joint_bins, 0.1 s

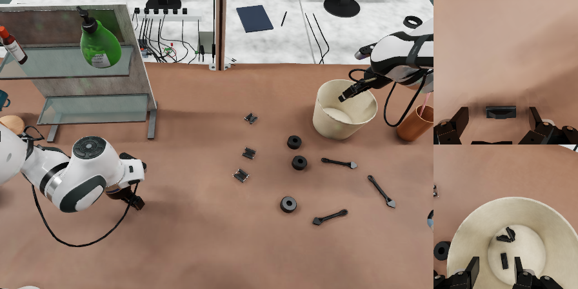R joints 3 20 0 -113 26 144 -46, 664 -444 171, 21 27 -94, 53 -84 -12, 49. L joints -38 14 3 -155 2 168 -8, 328 297 8, 0 0 -100, -48 -88 0, 80. Camera 14 2 887, 53 0 -85, 2 -100 1

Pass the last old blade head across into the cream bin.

128 128 128 128 128 128 128 138 128 128 128 128 128 128 127 218
